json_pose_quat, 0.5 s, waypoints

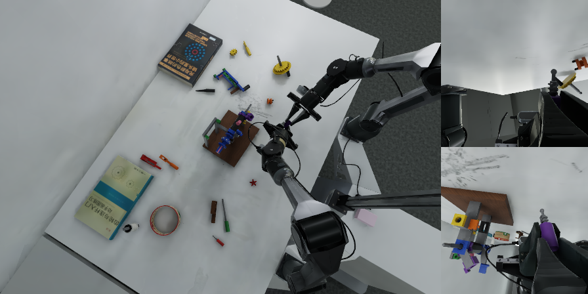R 249 -157 97, 23 75 -62, -97 14 -19, 16. L 257 -134 76, -1 -79 -62, 98 -14 17, 16. Camera 321 237 876, 13 -22 -97, -87 -49 0
{"right": {"position": [0.249, -0.157, 0.097], "rotation": [0.377, -0.621, 0.653, 0.214], "gripper": 0.016}, "left": {"position": [0.257, -0.134, 0.076], "rotation": [0.339, 0.703, 0.560, -0.278], "gripper": 0.016}}

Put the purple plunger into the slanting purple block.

{"right": {"position": [0.249, -0.158, 0.098], "rotation": [0.379, -0.627, 0.647, 0.210], "gripper": 0.004}, "left": {"rotation": [0.339, 0.704, 0.559, -0.279], "gripper": 0.029}}
